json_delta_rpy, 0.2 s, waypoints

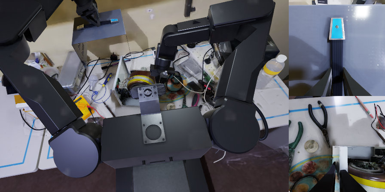R 379 -50 128, -42 27 -87, 21 96 20, 5. L 613 171 330, 2 -23 -97, -100 -9 0, 18. Base. Camera -26 1 697, 54 2 -84, -10 -99 -9

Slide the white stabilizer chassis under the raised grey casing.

{"right": {"position": {"x": 10.1, "y": -2.6, "z": 0.1}, "rotation": {"roll": 0.0, "pitch": 0.0, "yaw": 0.9}, "grip": 0.00}, "left": {"position": {"x": 0.1, "y": 0.1, "z": -0.3}, "rotation": {"roll": 0.1, "pitch": 0.1, "yaw": 0.0}, "grip": 0.00}, "base": {"forward": 0.0, "left": 0.1, "turn_left": 0.0}}
